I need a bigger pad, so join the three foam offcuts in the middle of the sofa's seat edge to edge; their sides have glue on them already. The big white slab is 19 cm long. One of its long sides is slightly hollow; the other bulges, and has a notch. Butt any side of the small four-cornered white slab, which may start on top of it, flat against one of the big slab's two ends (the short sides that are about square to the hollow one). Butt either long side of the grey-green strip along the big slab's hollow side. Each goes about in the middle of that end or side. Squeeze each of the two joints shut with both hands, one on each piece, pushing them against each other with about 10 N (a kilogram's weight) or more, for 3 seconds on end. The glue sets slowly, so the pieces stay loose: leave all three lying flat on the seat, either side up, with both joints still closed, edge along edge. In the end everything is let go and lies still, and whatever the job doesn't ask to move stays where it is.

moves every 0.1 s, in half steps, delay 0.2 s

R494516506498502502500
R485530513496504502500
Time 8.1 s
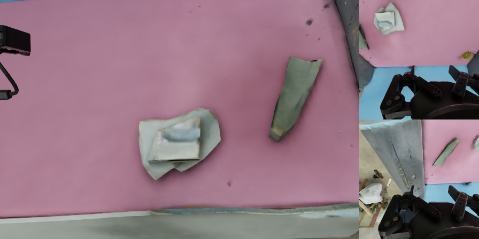C561 R584611335505587550400501509087e556570186 L412615345503588547400500505088e419571195

R468572530488508505500
R448604548483512509500
R435634561479516511500
R429650571475518512500
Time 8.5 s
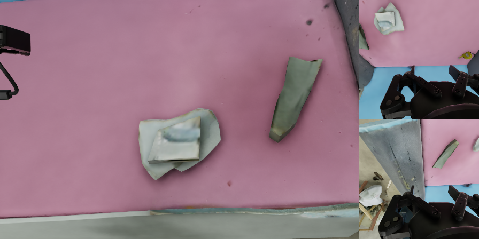C561 R582617336505588547401500511087e556568189 L412615345503588547400500505088e419571195

R428656575473520512500
R428656577473522512500
R426656579471522512500
R426654581471522512500
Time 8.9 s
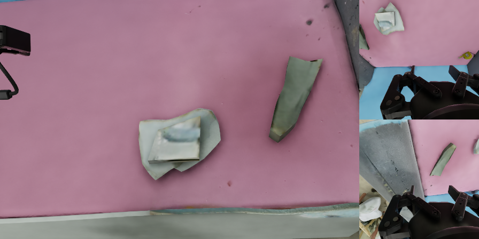C561 R573638344504593536402497519087e557556204 L412615345503588547400500505088e419571195

R424652585471522512500
R423652589473524512500
R423656591471524510500
R427658591471524508500
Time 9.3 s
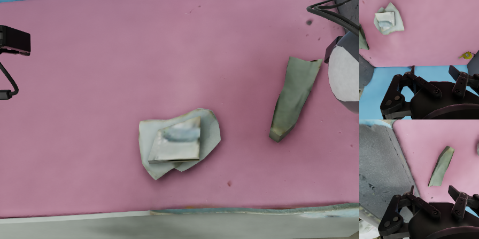C561 R562661352504597523404497528087e558546232 L412615345503588547400500505088e419571195

R435656592473522506500
R439654592473522506500
R452624579480518505500
R463596566484516503500
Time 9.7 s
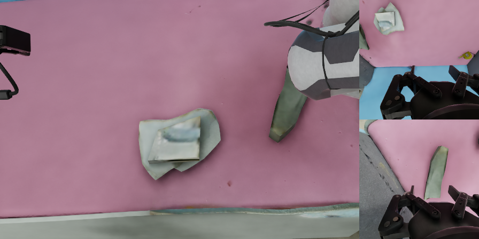C561 R551683361502600508408498538087e560546263 L412615345503588547400500505088e419571195

R478556549492510501500
R488524533496506500500
R494502522
R497492512
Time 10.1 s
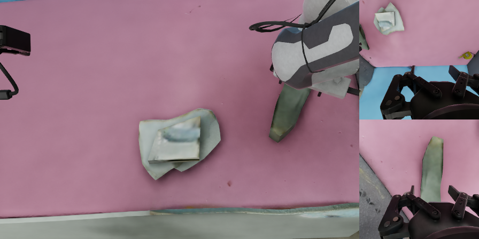C561 R546698368499600500410499544087e562552284 L412615345503588547400500505088e419571195

R499490508
R500490504
R500492502
R500494500
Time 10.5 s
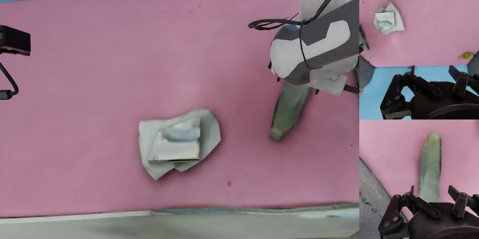C561 R545699370499600500411499545087e563554286 L412615345503588547400500505088e419571195

R500496498
R500496498
R502498496
hold
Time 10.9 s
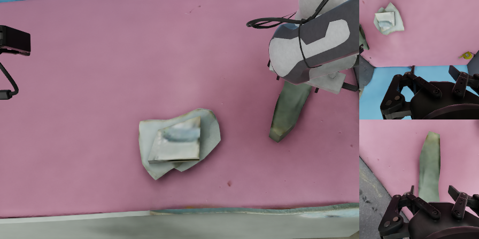C561 R545698370500600500411500546087e562554286 L412615345503588547400500505088e419571195

hold
R498510496
R497520492
R495540490
R493560487
R493572489
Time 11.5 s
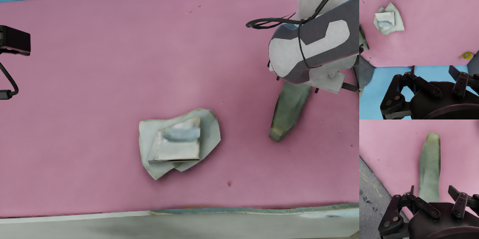C561 R545698370500600499411501546087e562554287 L412615345503588547400500505088e419571195

R494576496
R498568500
R502556504
R502538506
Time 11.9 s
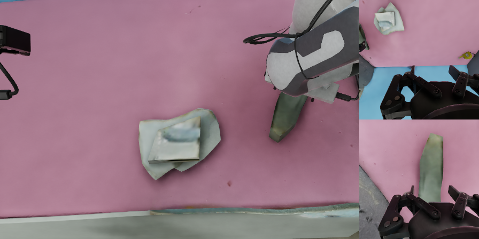C561 R543707368501600498411502545087e562556291 L412615345503588547400500505088e419571195

R503524510
R501516512
R501512512
R501512512
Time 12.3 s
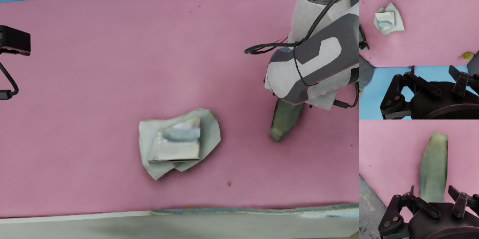C561 R544710367501600498411502545087e562558294 L412615345503588547400500505088e419571195

R501512510
R501512508504502500460
R502510504502502500460
R500508502502500500460
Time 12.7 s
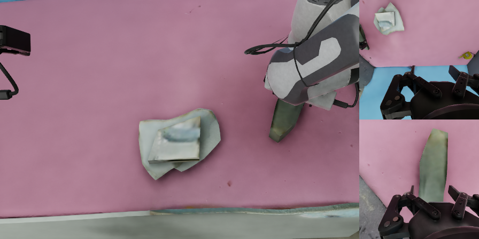C561 R544710368500600499411501546086e562559294 L412615345503588547400500505088e419571195

R500502502500500500460
R500500502500500500460
R500500500500500500460
R500500500500500500460
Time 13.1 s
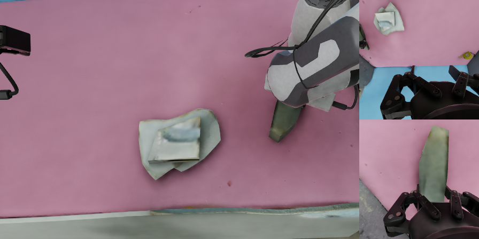C561 R544711368500600500411500546062e562559295 L412615345503588547400500505088e419571195

R500500500500500500460
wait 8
R500486500 L503516508496498498493
R500474500 L507532517492498493493
R492438499500494500490 L515574541483494485478
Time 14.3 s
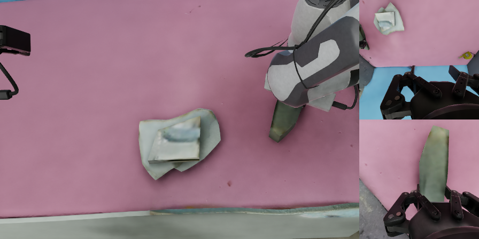C561 R544711369500600500411500546062e562559295 L412615345503588547400500505086e419569196

R486402497500488500490 L523608564474490478483
R444402496498454500490 L530638586466488471466
R406414493496422502490 L535656601460486469477
R378442489494400502490 L536662609458484471461
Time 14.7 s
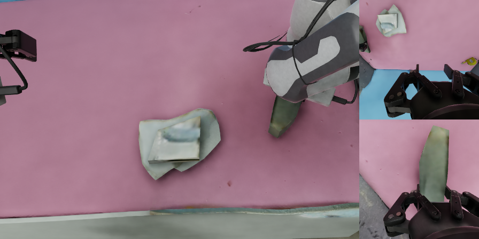C561 R542707371501600502410500543062e561558293 L414624348507591541400507503065e418564203

R366468490494390502490 L532660615456482473468
R366484494494386500490 L530654616456482475460
R370494501494382498490 L526652616457484479469
R369500507494382498490 L515622599467490486473
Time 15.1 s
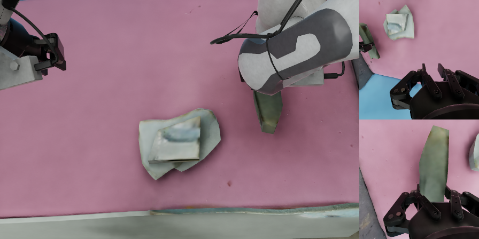C561 R524698371500600502400500497062e558555289 L420648358521595523403523493032e414549231

R369502511494380500490 L508594585475494490483
R367502514494380500490 L502554560486496495492
R366500516494380500490 L501520538494498496500
R364500516494380498490 L502498522
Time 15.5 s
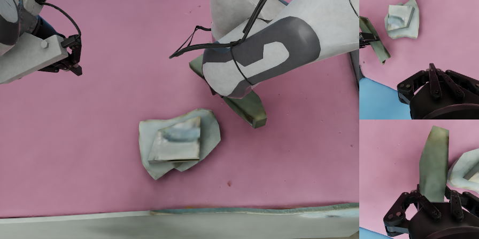C561 R501698371500600502423501436062e554560294 L423668371528596507406528482000e417544262

R362498518496382498490 L503486512
R369514515496386500490 L506486506
R373530513494390500490 L506488502
R411554508494420500490 L508490501
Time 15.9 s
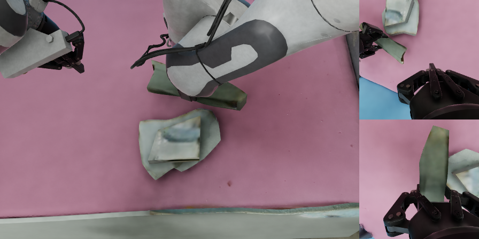C561 R483698373500600502464502407062e550565301 L422669373528596506406528481000e419545269

R445574506494448500490 L506492500
R476566504494472500490 L504496498
R494550506496484500490
R497524510498488502490
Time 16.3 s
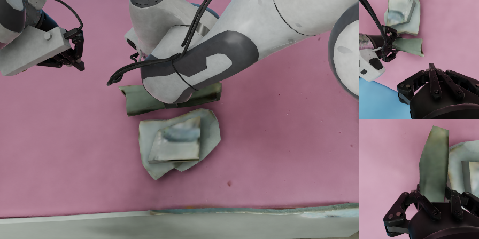C561 R470706372501600501501501400062e545574308 L423668374529595506406530481000e419545269

R495502512502490502490
R495492510502492502490
R495492508502494502490
R496492506502494502490
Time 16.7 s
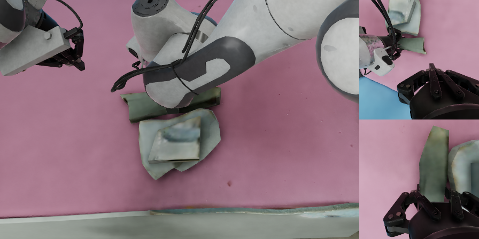C561 R470711372501600499504499400062e544579311 L423668374529595506406530481000e418545269

R496492506502494502490
R496494506500494502490
R498494504
R500496502
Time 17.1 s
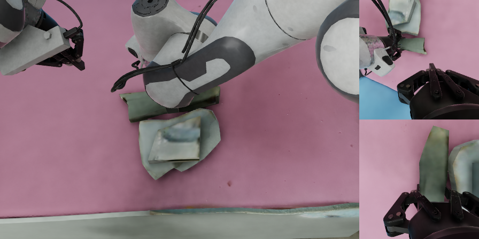C561 R470711373501600500506500400062e544579311 L423668374529595506406530481000e418545268

hold
R500498496
R500498496
R500498496
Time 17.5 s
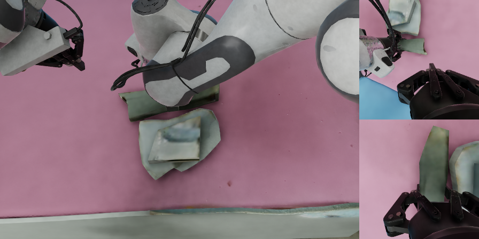C561 R469711374500600500508500400062e544579311 L423668374529595506406530481000e418545268

R500498496
R500498496
hold
hold
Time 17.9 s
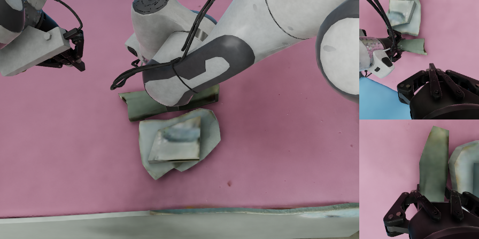C561 R469711373500600500507500400062e544579311 L423668373530595506406530481000e418544268

hold
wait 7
R502498498500500498516
R502498498500500498516
R502498498500500498516
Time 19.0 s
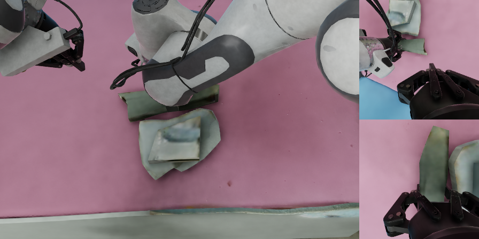C561 R469711373500600500507500400062e544579311 L423668373530595506406530481000e418544268

R502498498500500500511
hold
hold
hold
